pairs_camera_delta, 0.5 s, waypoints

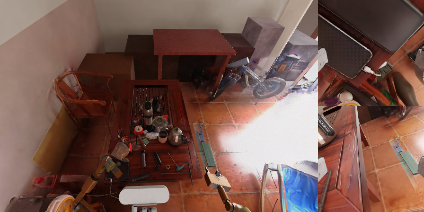R 395 482 1183, -5 -38 92, 94 30 17, 84. L -318 484 1173, 5 63 78, 71 52 -46, 84. Camera 1272, 3 -70 -71

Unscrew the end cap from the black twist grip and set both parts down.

R: position x=+3 y=-2 z=+1 rotation rx=+0.0 ry=+0.2 rz=+0.0 | L: position x=+108 y=+25 z=-2 rotation rx=-5.3 ry=+15.2 rz=+23.8 grip=-1
